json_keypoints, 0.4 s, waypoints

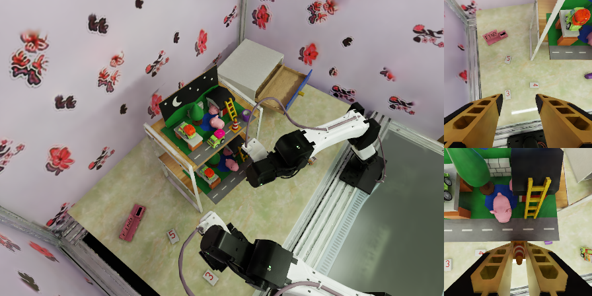R 285 51 201, 52 -9 -85, -17 -99 0, 15. L 240 315 250, 56 -10 -82, -17 -98 0, 52. Camera 119 448 1024, 31 -42 -86, -81 -59 0
{"right": {"points": [223.0, 61.7, 302.7, 288.2, 68.3, 200.7, 282.3, 33.7, 200.7]}, "left": {"points": [172.3, 327.1, 348.8, 233.6, 279.4, 250.5, 246.0, 350.1, 250.2]}}

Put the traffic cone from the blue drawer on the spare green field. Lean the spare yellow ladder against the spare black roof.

{"right": {"points": [239.5, 58.9, 296.5, 307.8, 57.9, 197.4, 304.5, 37.7, 197.4]}, "left": {"points": [172.3, 325.7, 349.0, 234.5, 279.1, 250.7, 246.5, 350.1, 251.0]}}
